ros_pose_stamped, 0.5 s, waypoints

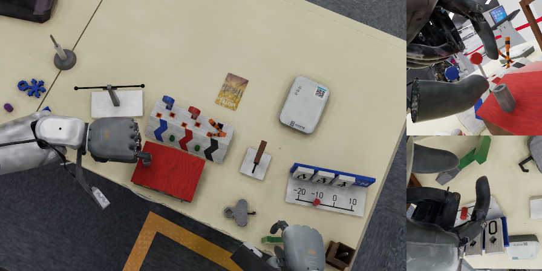R 301 -88 69, -16 30 -94, 77 63 7, 23, tips -45 149 34, -12 173 84, -19 121 31, -40 123 35, -59 115 34. L 322 241 95, 33 -35 -88, -34 82 -46, 26, tips 44 -120 86, 40 -152 120, 16 -111 61, -1 -116 67, -23 -112 66. Camera 140 -5 1228, 25 13 -96, 47 -88 0
right_pose: {position: {x: 0.3013, y: -0.0882, z: 0.0690}, orientation: {x: -0.416, y: -0.892, z: -0.104, w: 0.139}}
right_gripper: {position: 0.0231}
right_thumb: {thumb_x: -0.0454, thumb_y: 0.1495, thumb_z: 0.0335}
right_index: {index_x: -0.0122, index_y: 0.1732, index_z: 0.0842}
right_middle: {middle_x: -0.0193, middle_y: 0.1206, middle_z: 0.0307}
right_ring: {ring_x: -0.0398, ring_y: 0.1234, ring_z: 0.0353}
right_little: {little_x: -0.0589, little_y: 0.1154, little_z: 0.0344}
left_pose: {position: {x: 0.3217, y: 0.2408, z: 0.0949}, orientation: {x: -0.211, y: 0.945, z: -0.215, w: 0.126}}
left_gripper: {position: 0.0259}
left_thumb: {thumb_x: 0.0444, thumb_y: -0.1198, thumb_z: 0.0861}
left_index: {index_x: 0.0405, index_y: -0.1521, index_z: 0.1196}
left_middle: {middle_x: 0.0162, middle_y: -0.1109, middle_z: 0.0609}
left_ring: {ring_x: -0.0013, ring_y: -0.1157, ring_z: 0.0673}
left_little: {little_x: -0.0226, little_y: -0.1124, little_z: 0.0661}

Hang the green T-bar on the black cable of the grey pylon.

right_pose: {position: {x: 0.2998, y: -0.0782, z: 0.0386}, orientation: {x: -0.415, y: -0.893, z: -0.104, w: 0.136}}
right_gripper: {position: 0.0264}
right_thumb: {thumb_x: -0.0450, thumb_y: 0.1497, thumb_z: 0.0335}
right_index: {index_x: -0.0120, index_y: 0.1724, index_z: 0.0842}
left_pose: {position: {x: 0.3216, y: 0.2408, z: 0.0948}, orientation: {x: -0.211, y: 0.945, z: -0.215, w: 0.126}}
left_gripper: {position: 0.0310}
left_thumb: {thumb_x: 0.0445, thumb_y: -0.1200, thumb_z: 0.0857}
left_index: {index_x: 0.0404, index_y: -0.1515, index_z: 0.1195}
